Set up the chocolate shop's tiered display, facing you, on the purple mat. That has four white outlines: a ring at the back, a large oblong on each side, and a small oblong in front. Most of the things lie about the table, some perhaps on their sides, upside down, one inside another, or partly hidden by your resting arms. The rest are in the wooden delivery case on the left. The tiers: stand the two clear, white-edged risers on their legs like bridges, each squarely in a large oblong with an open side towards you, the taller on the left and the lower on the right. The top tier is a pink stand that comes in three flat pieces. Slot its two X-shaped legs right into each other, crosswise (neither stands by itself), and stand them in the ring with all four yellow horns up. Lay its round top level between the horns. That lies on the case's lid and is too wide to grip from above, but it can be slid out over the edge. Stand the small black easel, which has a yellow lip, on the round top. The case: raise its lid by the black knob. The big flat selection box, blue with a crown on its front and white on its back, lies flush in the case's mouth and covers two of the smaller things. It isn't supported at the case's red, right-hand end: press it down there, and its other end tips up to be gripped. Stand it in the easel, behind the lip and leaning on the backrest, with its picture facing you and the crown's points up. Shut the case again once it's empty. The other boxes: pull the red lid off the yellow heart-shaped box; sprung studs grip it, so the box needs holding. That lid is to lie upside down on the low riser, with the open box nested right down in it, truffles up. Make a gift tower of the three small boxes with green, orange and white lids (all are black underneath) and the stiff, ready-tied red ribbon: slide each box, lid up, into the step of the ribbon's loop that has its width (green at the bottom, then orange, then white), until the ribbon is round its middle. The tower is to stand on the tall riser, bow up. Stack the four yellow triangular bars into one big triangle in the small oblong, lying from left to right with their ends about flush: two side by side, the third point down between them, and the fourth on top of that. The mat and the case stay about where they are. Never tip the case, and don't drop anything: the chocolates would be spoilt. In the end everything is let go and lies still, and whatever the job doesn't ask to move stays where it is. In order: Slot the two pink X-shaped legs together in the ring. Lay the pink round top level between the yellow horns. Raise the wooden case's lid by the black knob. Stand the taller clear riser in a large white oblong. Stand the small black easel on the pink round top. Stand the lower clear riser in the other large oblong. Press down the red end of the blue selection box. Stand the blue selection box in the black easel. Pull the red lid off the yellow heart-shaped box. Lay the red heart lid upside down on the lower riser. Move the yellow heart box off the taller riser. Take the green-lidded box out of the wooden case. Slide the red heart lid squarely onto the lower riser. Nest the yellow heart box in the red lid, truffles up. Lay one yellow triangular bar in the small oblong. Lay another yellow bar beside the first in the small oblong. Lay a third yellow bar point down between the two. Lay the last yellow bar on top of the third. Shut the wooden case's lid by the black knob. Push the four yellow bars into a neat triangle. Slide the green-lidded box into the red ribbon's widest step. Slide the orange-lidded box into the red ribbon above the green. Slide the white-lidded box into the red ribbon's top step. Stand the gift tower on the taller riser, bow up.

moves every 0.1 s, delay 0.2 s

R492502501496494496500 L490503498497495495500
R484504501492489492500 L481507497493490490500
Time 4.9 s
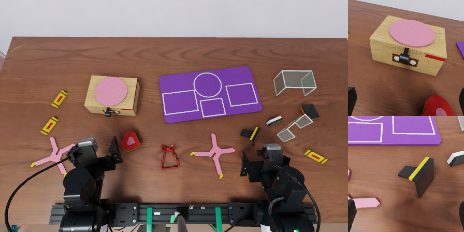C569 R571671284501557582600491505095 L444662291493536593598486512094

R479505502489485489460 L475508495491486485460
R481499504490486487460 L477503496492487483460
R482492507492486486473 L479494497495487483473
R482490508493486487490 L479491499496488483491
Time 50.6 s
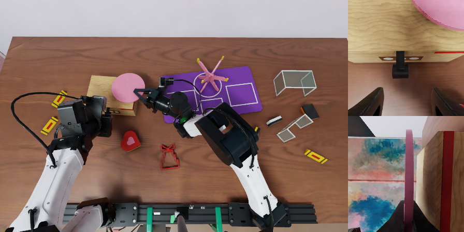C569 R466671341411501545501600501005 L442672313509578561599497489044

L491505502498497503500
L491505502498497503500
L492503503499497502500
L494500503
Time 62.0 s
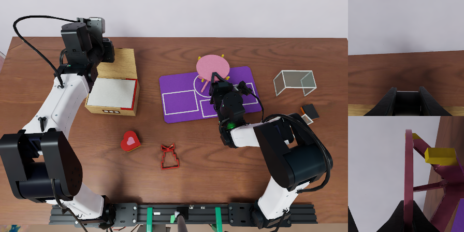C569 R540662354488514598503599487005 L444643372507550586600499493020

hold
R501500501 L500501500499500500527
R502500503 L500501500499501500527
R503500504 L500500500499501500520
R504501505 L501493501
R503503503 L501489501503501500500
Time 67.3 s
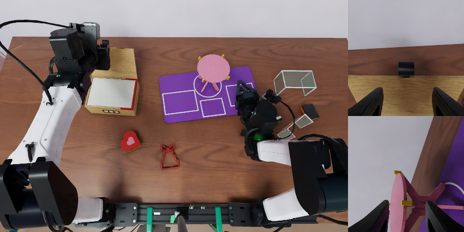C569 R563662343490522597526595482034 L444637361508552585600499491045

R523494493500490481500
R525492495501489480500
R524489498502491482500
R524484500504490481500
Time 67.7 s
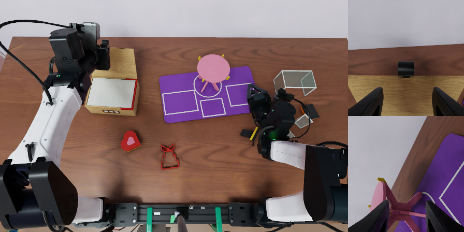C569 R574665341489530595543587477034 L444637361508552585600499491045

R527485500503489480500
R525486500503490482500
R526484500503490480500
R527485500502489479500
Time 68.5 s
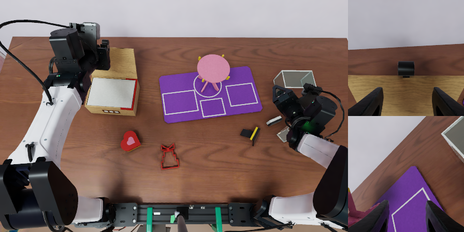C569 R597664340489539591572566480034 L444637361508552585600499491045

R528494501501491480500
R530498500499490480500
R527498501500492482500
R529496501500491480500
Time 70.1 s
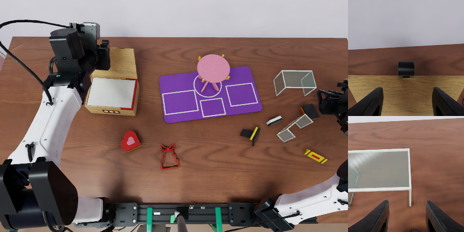C569 R641671339502551586600502497034 L444637361508552585600499491045

R498518501
R495522498
R494521497499499502500
R493519496498499503500
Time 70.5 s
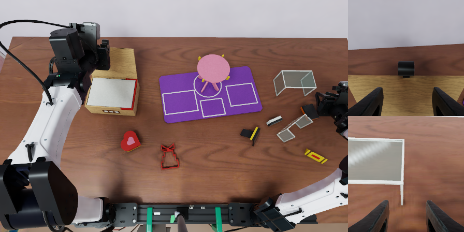C569 R643676340503549587600496499034 L444637361508552585600499491045

R492519495498499503500
R492520495498499503500
R492520495498499503500
R491521494498499504500
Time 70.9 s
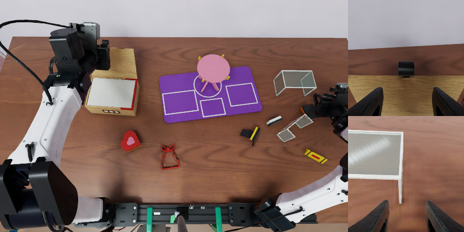C569 R644679341503549587600496499034 L444637361508552585600499491045

R491517494498499504500
R491514494498499504500
R491512494499499503500
R491511494499499503500
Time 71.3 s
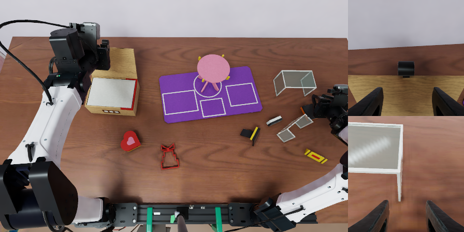C569 R644682341503550587600496500034 L444637361508552585600499491045

R490512494498499504500
R490512493498499504500
R492509495499500503500
R495505497
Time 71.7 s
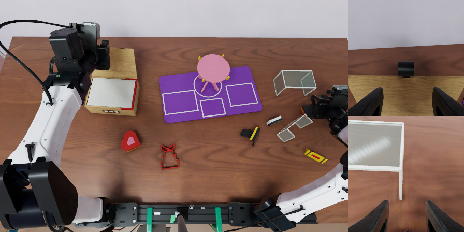C569 R643683340502550587600496500034 L444637361508552585600499491045

R498502499
hold
hold
R500499503
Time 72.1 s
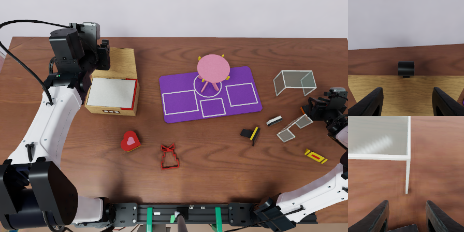C569 R642684339501550586600497500034 L444637361508552585600499491045

R500498506500502501500
R500501511
R502503515
R502505519
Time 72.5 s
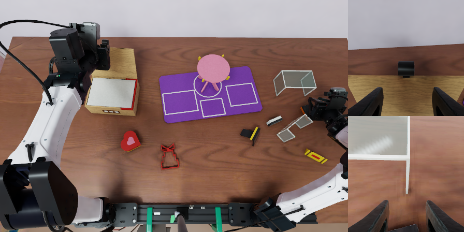C569 R642685339501550586600499499034 L444637361508552585600499491045

R504501522
R507494519502501497500
R507493518502501496500
R507493518502501496500
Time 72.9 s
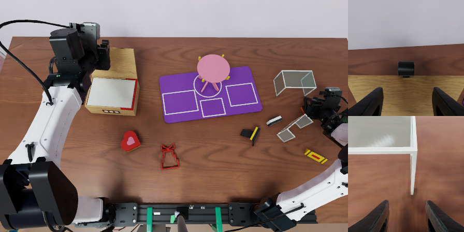C569 R641689342500552586600502499034 L444637361508552585600499491045

R506495519501501497500
R505494516501501497500
R506493515501501497500
R506494515501501497500
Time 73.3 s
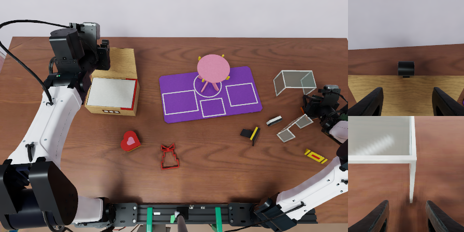C569 R641690344500552586600501499034 L444637361508552585600499491045

R506495517502501497500
R504495516501501497500
R504494513501501497500
R505491512502501497500
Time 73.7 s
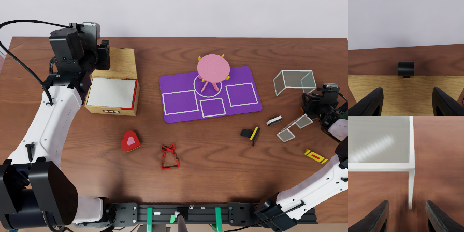C569 R641691347500552586600501499034 L444637361508552585600499491045

R506491510502501497500
R506491510502501497500
R506490510502501496500
R506490510502501496500
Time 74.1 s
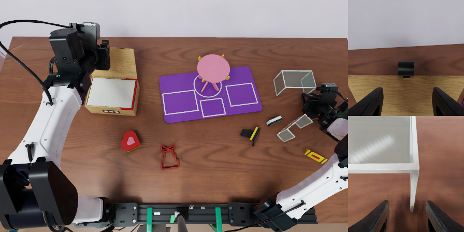C569 R641692347500552586600502499034 L444637361508552585600499491045

R504492508501501497500
R503495505
R502498502
R501499501
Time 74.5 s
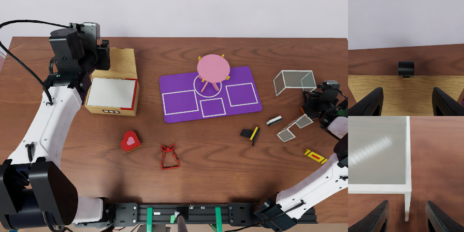C569 R642690349502551586600499498034 L444637361508552585600499491045

hold
hold
hold
R499500500500500500466
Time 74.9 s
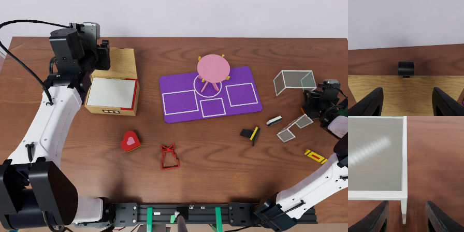C569 R643689350503550586600498498034 L444637361508552585600499491045

R499500499500500500466
R499500499500500500490
hold
hold
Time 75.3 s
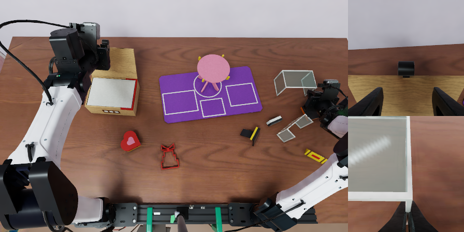C569 R643689350503550586600498498003 L444637361508552585600499491045

hold
R500485499
R499470499
R500471499
R502473502503500498498
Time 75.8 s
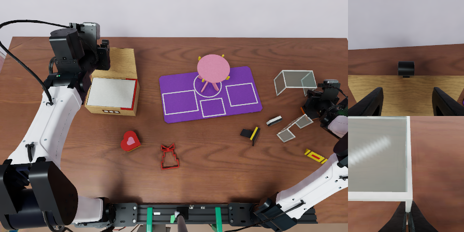C569 R642689350502552586600499498003 L444637361508552585600499491045

R503475504504499497498
R502474505505499497498
R502474505505498497498
R502474505505498497498
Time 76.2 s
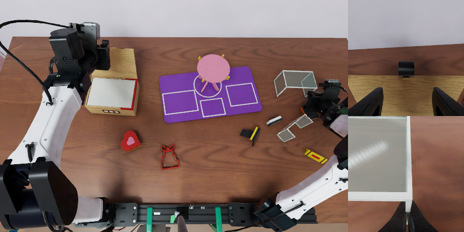C569 R642688349502554584600501497003 L444637361508552585600499491045

R502476505505498497498
R502480505504498498498
R501488503503499499498
R500495502
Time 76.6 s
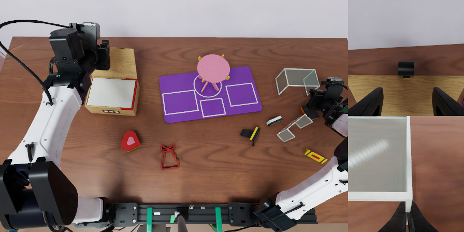C569 R642684349503552585600499497003 L444637361508552585600499491045

hold
hold
hold
R500482485
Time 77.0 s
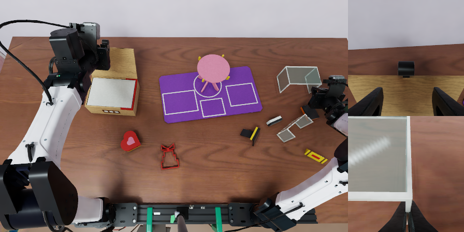C569 R642682350503551586600499498003 L444637361508552585600499491045

R500465469
R497451457
R497449453
R483465457499498500498
R470481463498497501498
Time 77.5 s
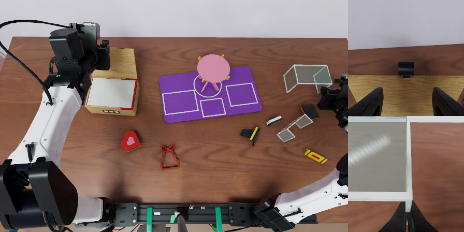C569 R643667342504549587600498497003 L444637361508552585600499491045

R460498472497497503498
R455507479497497503498
R456513485496498504498
R453516489496498504498
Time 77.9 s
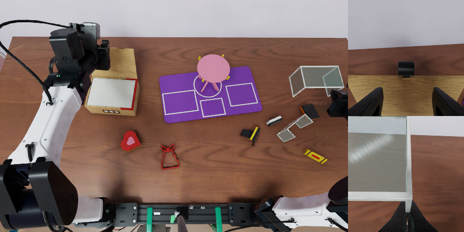C569 R637654332504547588600495498003 L444637361508552585600499491045

R456516490496500504498
R456517489496501504498
R470518490495503504498
R470519490495503505498
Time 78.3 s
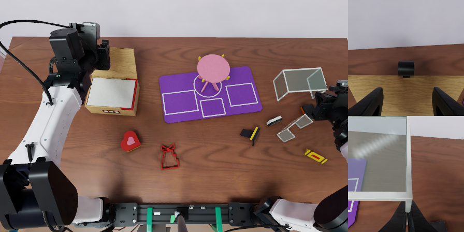C569 R620653329499546589600494504003 L444637361508552585600499491045

R468520490495504504498
R459520489495503504498
R471518491495503504498
R474518491494504504498
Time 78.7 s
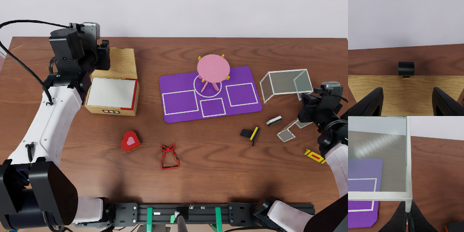C569 R607652327497546589600495506003 L444637361508552585600499491045

R471520490494505504498
R462521488494504504498
R474520490494505503498
R477520491494506503498
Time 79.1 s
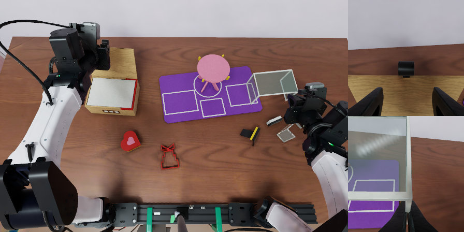C569 R595651326494545589599495509003 L444637361508552585600499491045

R474521490494506503498
R466522488494505503498
R478520490494506502498
R480520491494507502498
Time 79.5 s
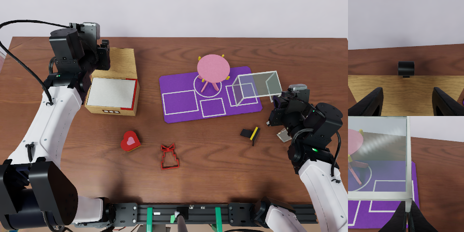C569 R582651325492544589599496511003 L444637361508552585600499491045

R477522490493507501498
R469523489493506501498
R481522490493507501498
R483522491493509500498
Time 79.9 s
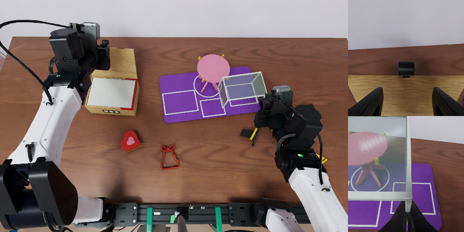C569 R569650323489543589599497514003 L444637361508552585600499491045

R480522491493509500498
R472522490494507500498
R485521491494508499498
R487520492494510498498
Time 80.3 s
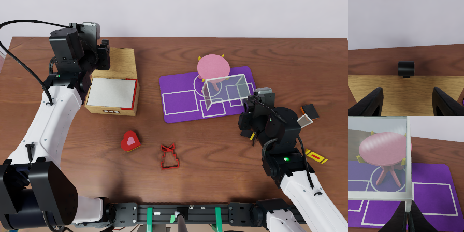C569 R556650321485544589599498517003 L444637361508552585600499491045

R483520493495510498498
R473517493495508498498
R485516497496509498498
R485511501498510498498
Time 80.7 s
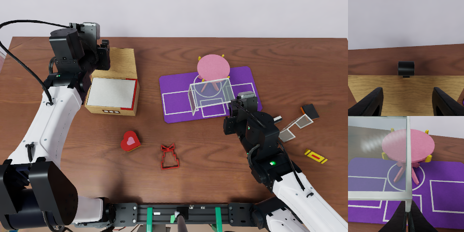C569 R545652318484546587598499519003 L444637361508552585600499491045

R480507504499509498498
R473506504500508498498
R476512512501508498498
R479519519501509498498
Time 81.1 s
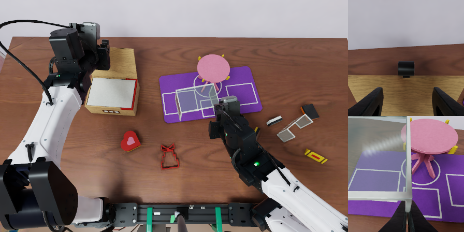C569 R534655316484549586598499519003 L444637361508552585600499491045

R490521517500509497498
R497528519499508497498
R501530525501507498498
R502537529500507497498
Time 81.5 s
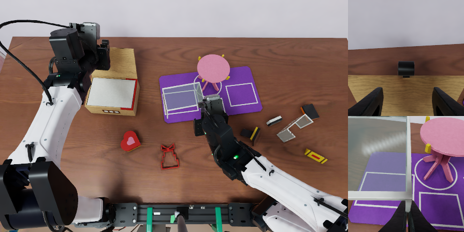C569 R525659320484548586598499519003 L444637361508552585600499491045

R506543529497506495498
R506540528497505495498
R505534525498504495498
R505530520499503496498
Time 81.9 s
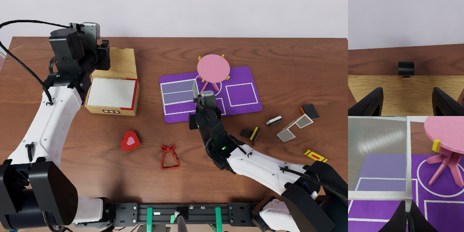C569 R522668328486547587599501516003 L444637361508552585600499491045

R506526516499503496498
R507526510498503495498
R508525506498503495498
R508524503498504496498
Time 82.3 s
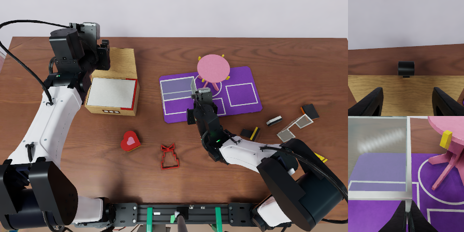C569 R522674334486546587599501516003 L444637361508552585600499491045

R509523502498504496498
R510522502498504496498
R511522501498504496498
R511524500497504495498
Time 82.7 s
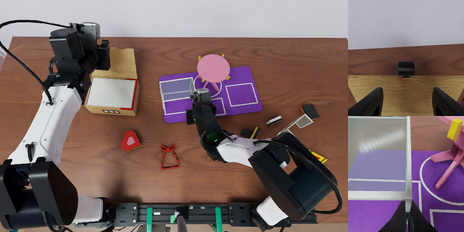C569 R521677335485546588599501517003 L444637361508552585600499491045

R512525499497504495498
R512523499497504495498
R512520499497504495498
R513519499497504495498
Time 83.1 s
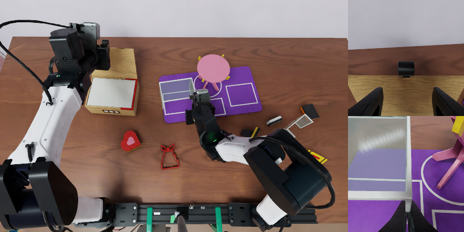C569 R521679335485546588599501517003 L444637361508552585600499491045

R513518499497504495498
R513519499497505495498
R512519498497505495498
R511515499498504496498
R509507499499504497498
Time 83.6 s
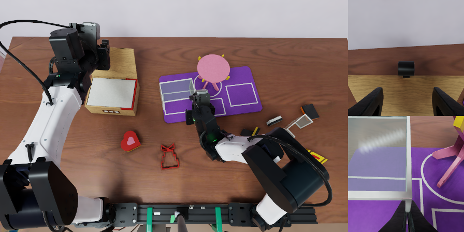C569 R521681335485547587599500516003 L444637361508552585600499491045

R507503499500503498498
R504503498
R503503498
R501504498
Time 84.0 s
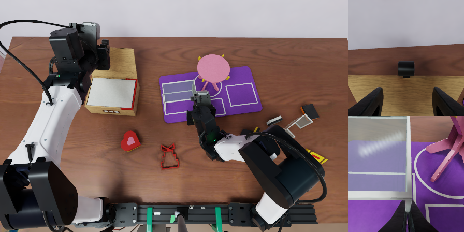C569 R523683336490548587599498513003 L444637361508552585600499491045

R501503498
R500503498
R500502498
hold
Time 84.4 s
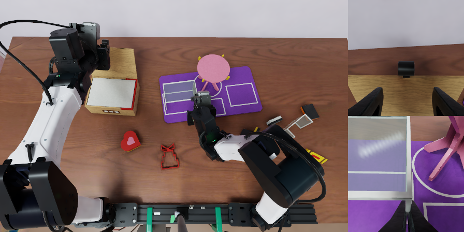C569 R524684335490548587599497512003 L444637361508552585600499491045

hold
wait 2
R500504499
R500508499
R501510498
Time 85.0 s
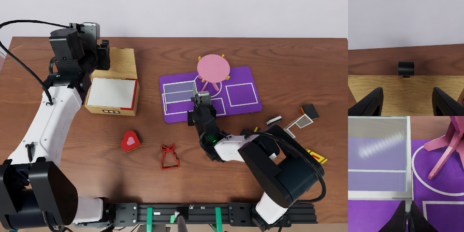C569 R524684335490548587599497512003 L444637361508552585600499491045

R501509498
R500507499
R499507500
R499508500
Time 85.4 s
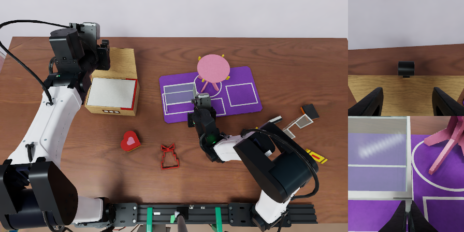C569 R524687335491548587599497512003 L444637361508552585600499491045

R500506500
R500505499
R500505499
R500505499
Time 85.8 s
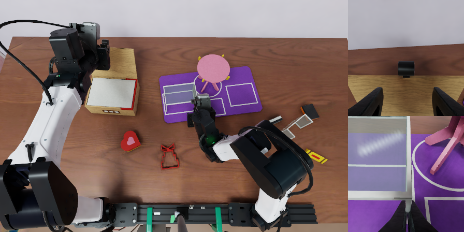C569 R524688335490547588599498512003 L444637361508552585600499491045

R500505499
R500505498
R500504499
R500504499
R500504499
R500504499
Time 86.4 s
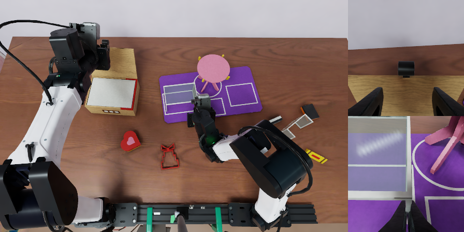C569 R524688335490547588599498512003 L444637361508552585600499491045

R500503499
R500503499
R500503499
R500503499
R500503499
R500503499
R500503499
R500503499
R500503499
R501503499
R500502499499499499523
R500502499499499499523
R499499500500500501515
R498488503503500504500
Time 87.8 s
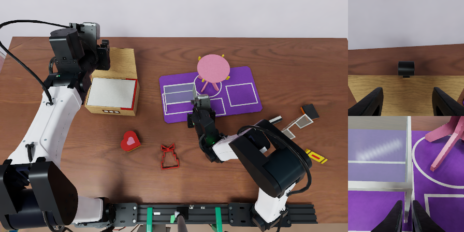C569 R524689335491548587599497513010 L444637361508552585600499491045

R498488504503501504500
R498488503503501504500
R500485496503501503500
R501481489503501503500
